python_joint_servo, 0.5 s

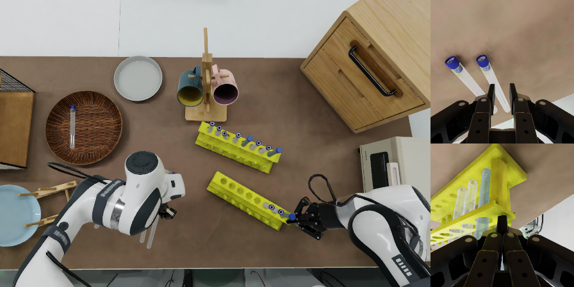R joints 1 -16 0 -150 42 111 50, 341 -224 104, -22 62 -75, -94 -33 1, 0. L joints -7 5 -19 -129 -7 109 11, 365 205 54, -43 6 -90, -48 -86 17, 22. Camera 464 36 897, 16 -3 -99, -1 -100 2
right.servo_j([0.017, -0.282, 0.001, -2.612, 0.729, 1.941, 0.878])
right.gripper.move(0.000)
left.servo_j([-0.127, 0.085, -0.324, -2.260, -0.117, 1.900, 0.196])
left.gripper.move(0.022)

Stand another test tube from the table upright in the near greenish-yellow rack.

right.servo_j([0.018, -0.277, 0.005, -2.637, 0.729, 1.967, 0.857])
left.servo_j([-0.145, 0.179, -0.308, -2.170, -0.061, 1.785, -0.083])
